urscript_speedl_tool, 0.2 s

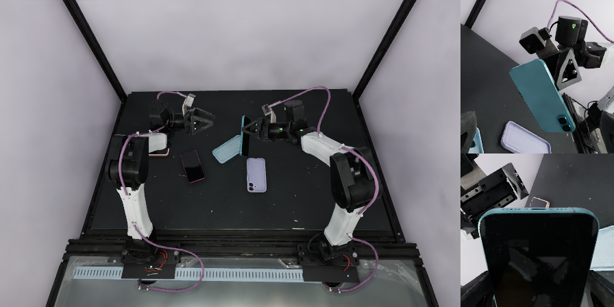R 47 761 555, -92 32 23, 39 84 37, 71. L -94 729 584, 100 -1 1, 0 -61 -79, 93. Camera 940, -3 86 52, 100 3 0

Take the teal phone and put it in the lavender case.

speedl(in_tool([-0.057, 0.041, -0.001, -0.51, -0.14, 0.31]), a=5) # right
rq_move(174) # right
speedl(in_tool([-0.002, -0.002, 0.000, 0.02, -0.02, -0.03]), a=5) # left
rq_move(0) # left
